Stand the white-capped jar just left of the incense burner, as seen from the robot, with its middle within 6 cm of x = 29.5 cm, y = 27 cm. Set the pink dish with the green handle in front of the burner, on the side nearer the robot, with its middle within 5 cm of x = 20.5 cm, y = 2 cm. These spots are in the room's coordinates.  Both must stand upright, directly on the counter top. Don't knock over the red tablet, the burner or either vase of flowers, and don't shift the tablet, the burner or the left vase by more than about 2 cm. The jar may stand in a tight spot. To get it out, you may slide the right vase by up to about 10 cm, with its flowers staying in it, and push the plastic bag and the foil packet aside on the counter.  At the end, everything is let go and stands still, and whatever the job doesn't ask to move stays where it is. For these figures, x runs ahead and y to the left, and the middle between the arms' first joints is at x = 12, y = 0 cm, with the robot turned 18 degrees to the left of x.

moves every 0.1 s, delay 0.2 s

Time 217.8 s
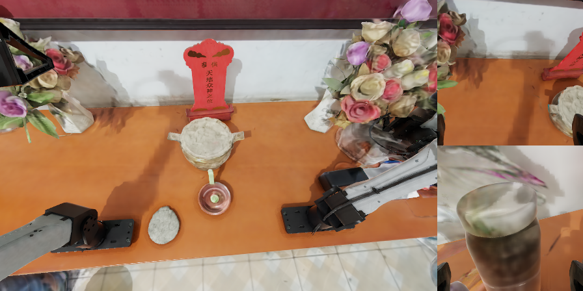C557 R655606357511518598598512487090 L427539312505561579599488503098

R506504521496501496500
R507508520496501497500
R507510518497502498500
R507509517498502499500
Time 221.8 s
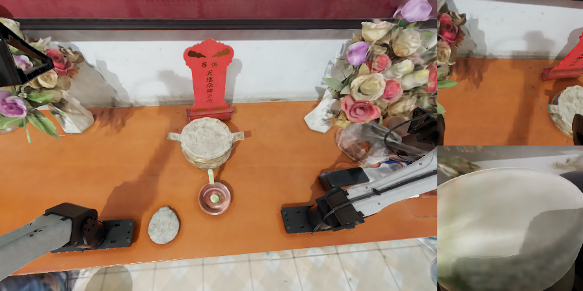C557 R661589344517498598598507483079 L427539312505561579599488503098

R494461475501500499490
R493458480
R492453483500499496490
R491448482499501494490
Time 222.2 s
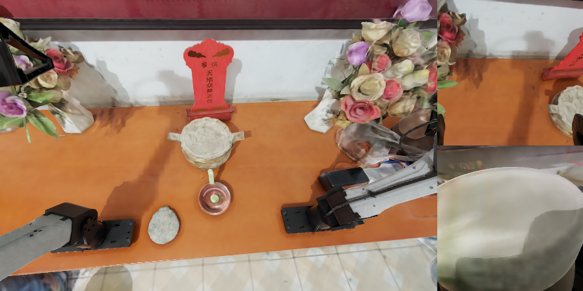C557 R662582336519498598598509481079 L427539312505561579599488503098

R490446479498503493490
R487447473495507495490
R486448469493511497490
R480448467492513500490
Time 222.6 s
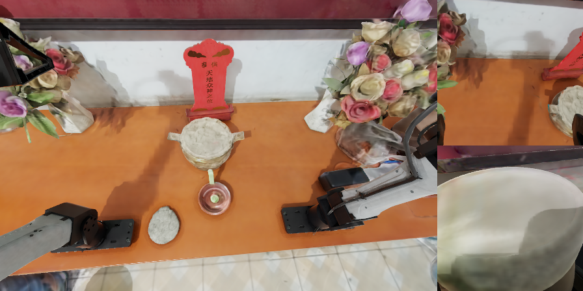C557 R661568331523499597597506477079 L427539312505561579599488503098

R474449467491514502490
R464450472491513504490
R455451477491510505490
R440453488491504506490
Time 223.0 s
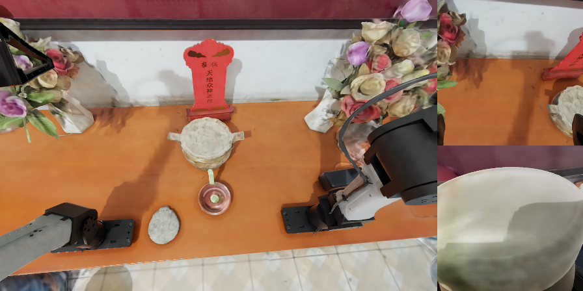C557 R656552322534505594594502465079 L427539312505561579599488503098

R429455497491499506490
R419464510492492507490
R413472518493487507490
R409483527494480507490
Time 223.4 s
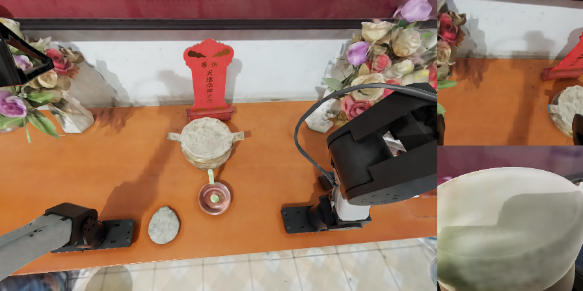C557 R641534318540514591592499460079 L427539312505561579599488503098

R408489531495475506490
R409495531496472504490
R410497530497470503490
R412501525499469501490
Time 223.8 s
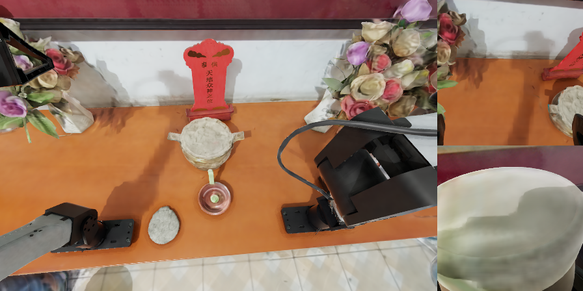C557 R611526329513523596599502486079 L427539312505561579599488503098

R414501522500470500490
R419508516502472500490
R424512515503474499490
R431517511505479499490
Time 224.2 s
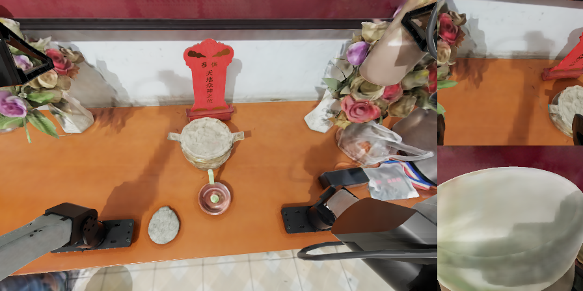C557 R583529337477527593597504523079 L427539312505561579599488503098

R433516509507482499490
R437517506509487500490
R440517506511490501490
R441514505512494503490
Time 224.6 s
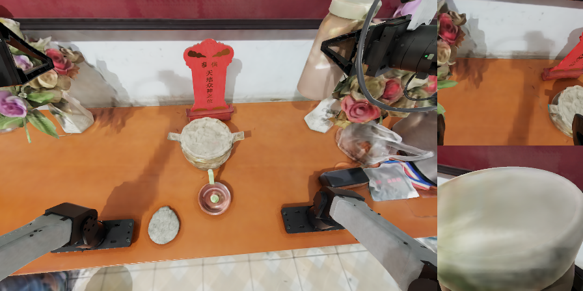C557 R551544338443534575581506559079 L427539312505561579599488503098

R441510504513497505490
R439503504514501507490
R438499506515504510490
R436496507514507512490
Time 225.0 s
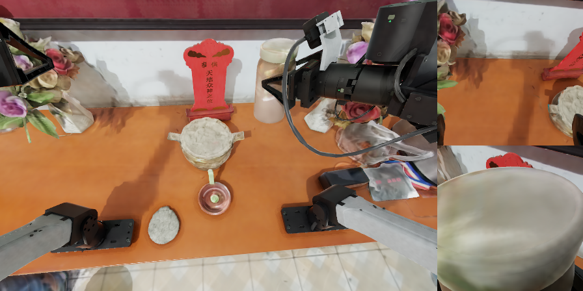C557 R529559335433540563570503572079 L427539312505561579599488503098

R435493507513510513490
R432484506512513515490
R430479505512515517490
R429473504511518519490
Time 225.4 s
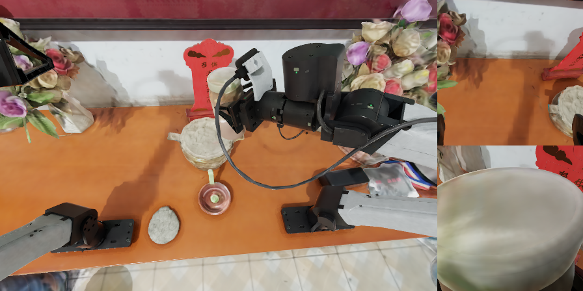C557 R504572330432542560564496576079 L427539312505561579599488503098

R428464505510520521490
R426456506510521523490
R426457507509522524490
R429472508506522521490
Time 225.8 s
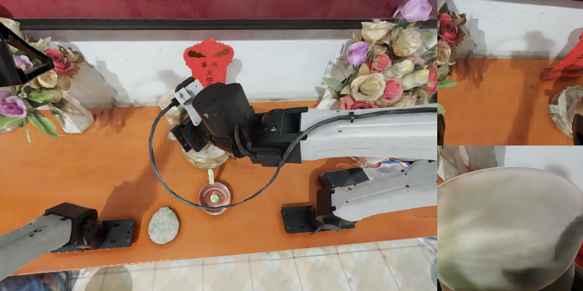C557 R474581326438540568570489571079 L427539312505561579599488503098

R432485509505522518490
R445508512503519515490
R458521516503517514490
R479528518503514514490
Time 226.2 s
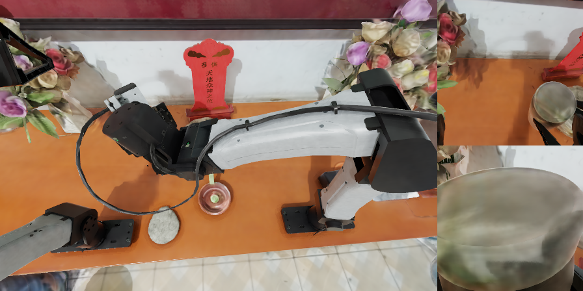C557 R450584325445533576579490561079 L427539312505561579599488503098

R490528518503511514490
R497521515503509515490
R501517513503508516490
R503511511503507515490
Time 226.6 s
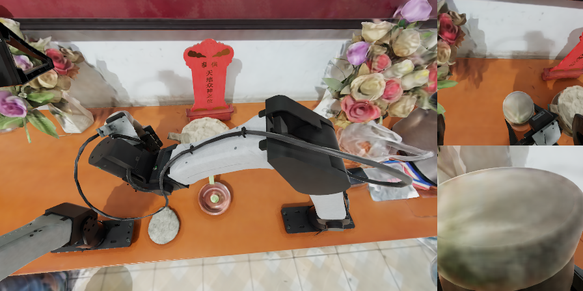C557 R441604326451534580582488556079 L427539312505561579599488503098

R504507510503506514490
R504504509502505511490
R505507508501505508490
R506506507501504505490
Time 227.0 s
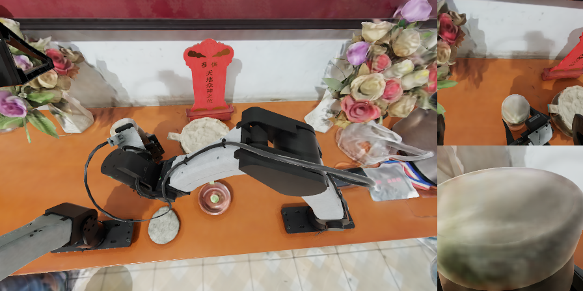C557 R440611327450528582585495553079 L427539312505561579599488503098

R507506507500503503490
R507506506500503502490
R507506506500503501490
R507506506500503501490
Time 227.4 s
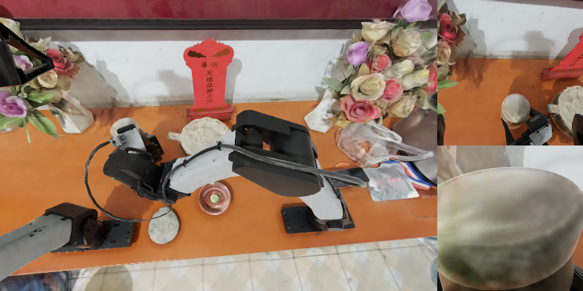C557 R439611328450525583585498552079 L427539312505561579599488503098

R508506506
R507505506
R506505505
R505505505
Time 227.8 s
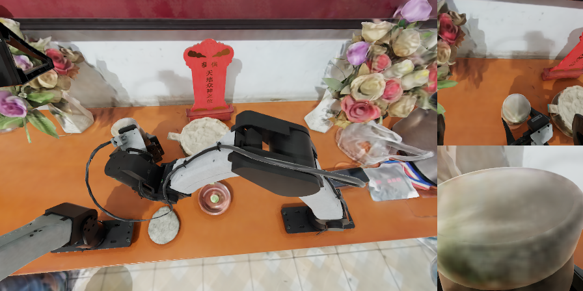C557 R440611328450524583586499552078 L427539312505561579599488503098

R504505504
R504504503
R503504502
R503504501
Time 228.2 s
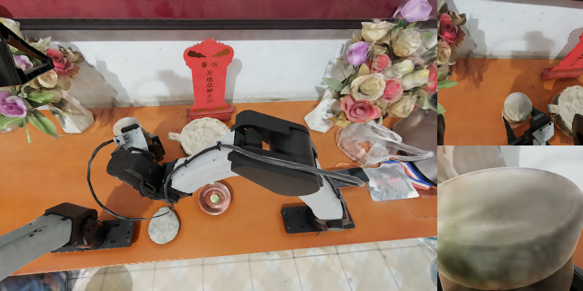C557 R440611329451524584586501550078 L427539312505561579599488503098

R502504500
R502504500
R502504500
R502504500
R502504500
R502504500
R501504500
R501504500
R501504500
R501504500
R501504500
R501504500
R501502500500500498521
R501501500500500498521
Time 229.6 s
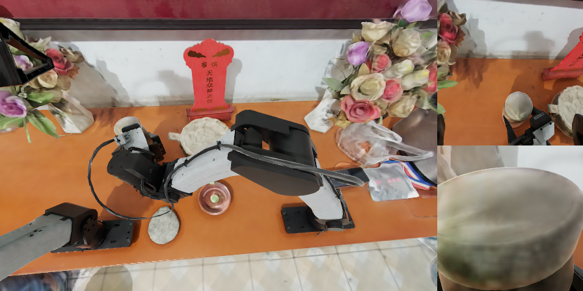C557 R441611329451524584587501550078 L427539312505561579599488503098

R501500499500500498518
R496489496499499506500
R494476487499498511500
R496470480499498513500
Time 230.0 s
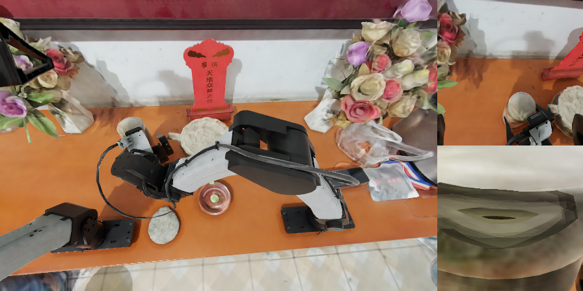C557 R444617330456529585587490548097 L427539312505561579599488503098

R502462470499498513500
R506449462499498515500
R505425459499498518500
R502408460499499522500
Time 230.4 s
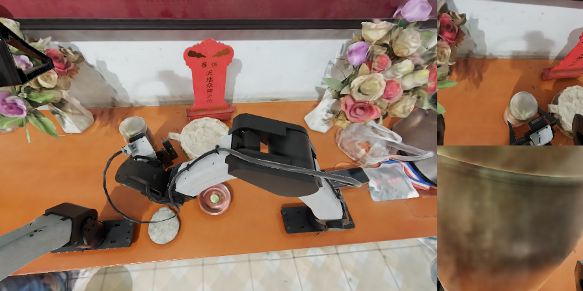C557 R449621326459532585585481549098 L427539312505561579599488503098

R500405468498500522500
R501414475498500520500
R499429481497500518500
R496438484497500518500
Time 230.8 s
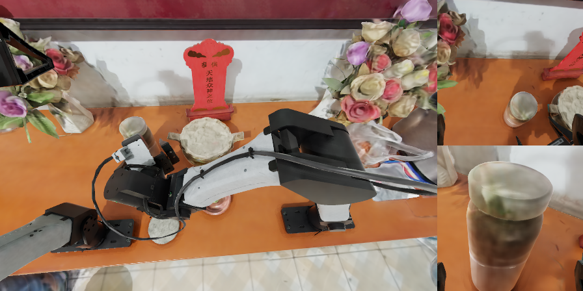C557 R452605317457529585585484549098 L427539312505561579599488503098

R493447487496499518500
R491452488496499519500
R490454490496498520500
R489454490496498521500
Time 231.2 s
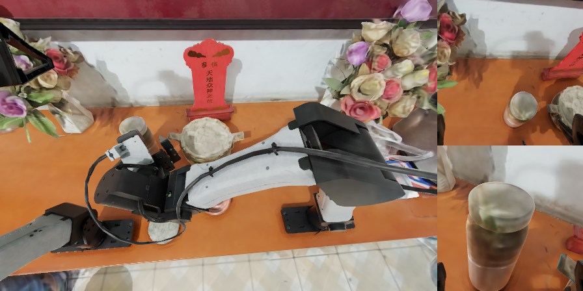C557 R454599315458530586586481548098 L427539312505561579599488503098

R488453490496498522500
R488452490496498523500
R488456491497498521500
R490468494498498516500
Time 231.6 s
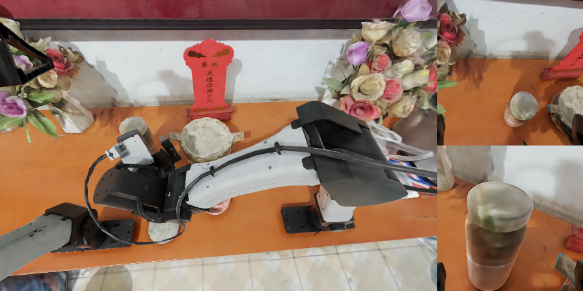C557 R454597314458530586586483548098 L427539312505561579599488503098

R493486497498499509500
R496500499499499503500
R498506499
R498506499
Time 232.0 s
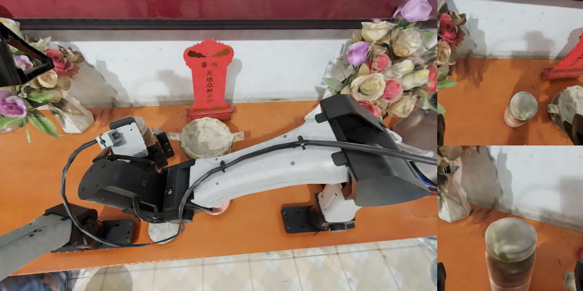C557 R452586312453524585588499548098 L427539312505561579599488503098

R499507499
R499507499500499497500
R500507500500499497500
R500507500
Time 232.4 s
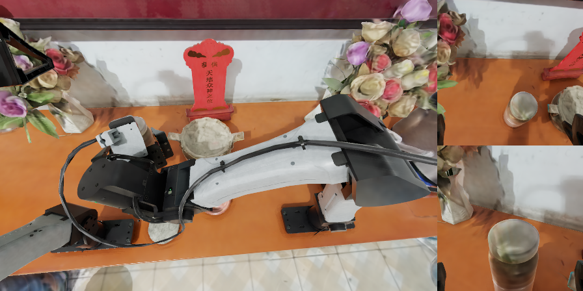C557 R451585312452523585587501549098 L427539312505561579599488503098

R501507500
R501506500
R501506500
R501506501
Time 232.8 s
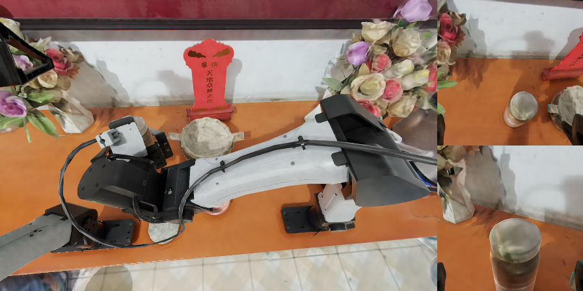C557 R451586312452524584587501550098 L427539312505561579599488503098

R501506501
R501506500
R501505500
R501503500
R501502500
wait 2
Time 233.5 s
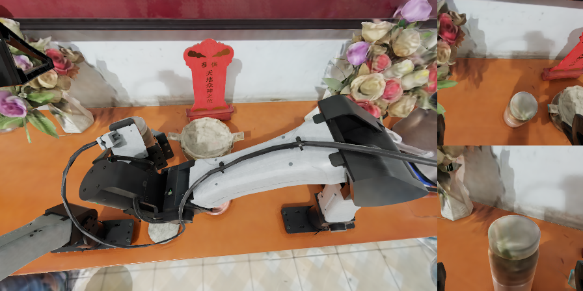C557 R451587312452524584587499550098 L427539312505561579599488503098

hold
hold
hold
hold
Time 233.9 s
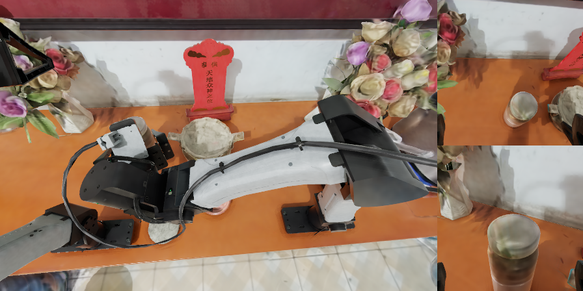C557 R451587312452525584587499550098 L427539312505561579599488503098

hold
hold
hold
hold
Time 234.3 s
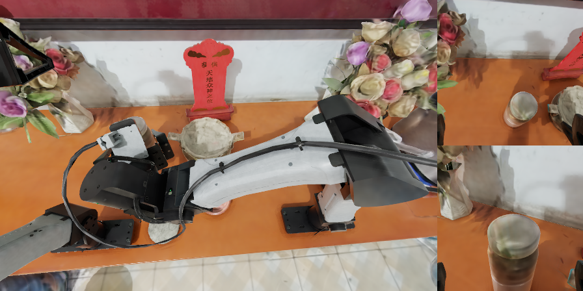C557 R451587312452525584587499550098 L427539312505561579599488503098

hold
hold
hold
hold
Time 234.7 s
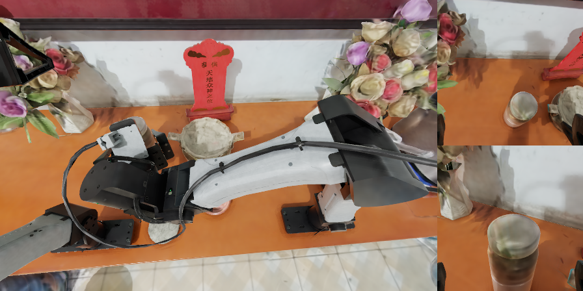C557 R451587312452525584587499550098 L427539312505561579599488503098

done
